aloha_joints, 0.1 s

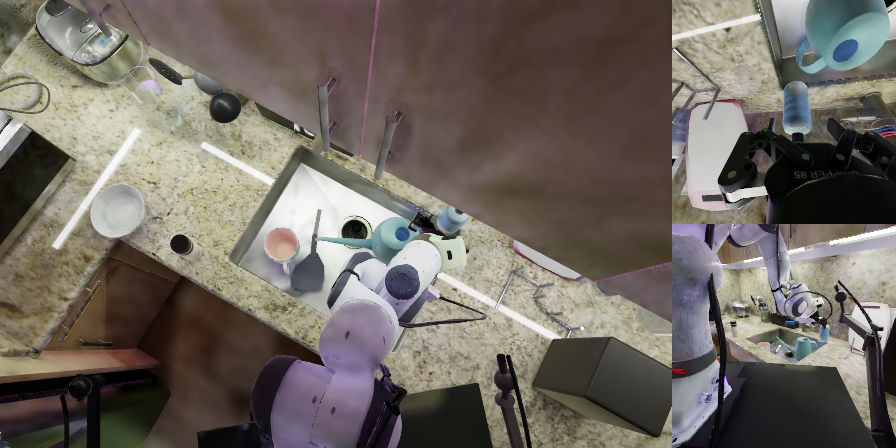R joints -17 44 -17 -114 18 195 3, 578 -449 129, 41 -50 -77, 76 65 -2, 87. Camera 344 -139 1372, 23 -3 -97, -17 -99 0
[-0.298, 0.776, -0.297, -1.994, 0.317, 3.411, 0.060, 1.00]

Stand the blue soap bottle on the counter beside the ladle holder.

[-0.320, 0.782, -0.277, -1.973, 0.317, 3.415, 0.066, 1.00]
